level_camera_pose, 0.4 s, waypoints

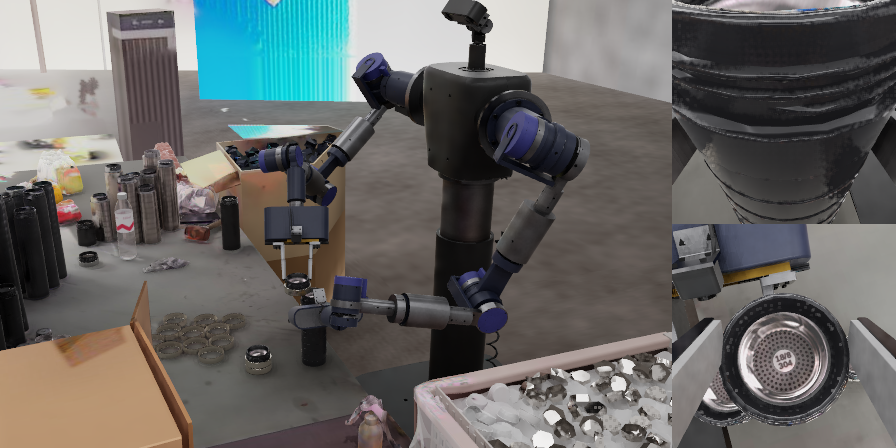R -95 727 1635, 2 80 -60, -100 0 -4, 55. L -56 829 1645, -24 37 90, 97 0 25, 64. Camera 974, 0 34 94, 100 0 0
R476682659502580440400500496055 L486707661476537590597500525064

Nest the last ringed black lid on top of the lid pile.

R452678656505579439400500492050 L486707661476537590597500526058
